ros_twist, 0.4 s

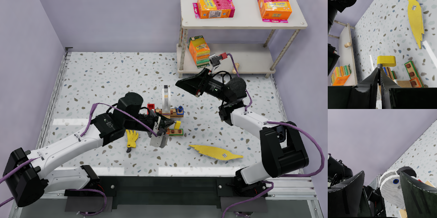R 318 -46 296, 38 90 20, 66 -10 -75, 58. L 189 -14 228, 5 -93 -37, -66 25 -71, 6. Camera -170 15 961, 49 0 -87, 0 -100 1

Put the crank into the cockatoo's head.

right_twist: {linear: {x: -0.110, y: -0.025, z: -0.018}, angular: {x: -0.26, y: -0.19, z: 0.21}}
right_gripper: {position: 0.059}
left_twist: {linear: {x: -0.033, y: 0.055, z: 0.023}, angular: {x: -0.37, y: -0.11, z: -0.07}}
left_gripper: {position: 0.000}
